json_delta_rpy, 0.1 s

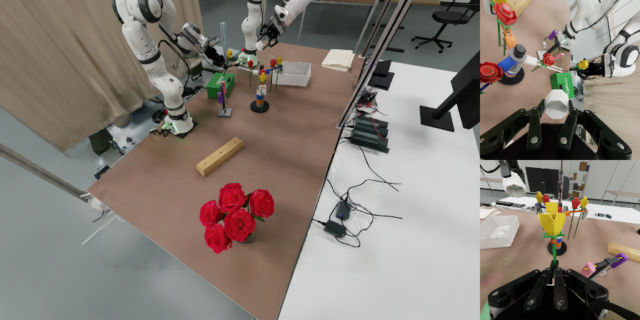R 114 -83 268, 80 5 -60, 13 -99 9, 6. L 308 82 387, -62 -34 -71, -75 -2 66, 54. Camera 871 -1132 882, -33 50 -80, 86 50 -5

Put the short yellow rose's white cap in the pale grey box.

{"right": {"position": {"x": 2.9, "y": 2.3, "z": -4.9}, "rotation": {"roll": 1.3, "pitch": -3.3, "yaw": -1.4}, "grip": 0.00}, "left": {"position": {"x": 8.5, "y": 20.7, "z": -9.4}, "rotation": {"roll": 6.1, "pitch": 0.8, "yaw": 7.7}, "grip": 0.16}}
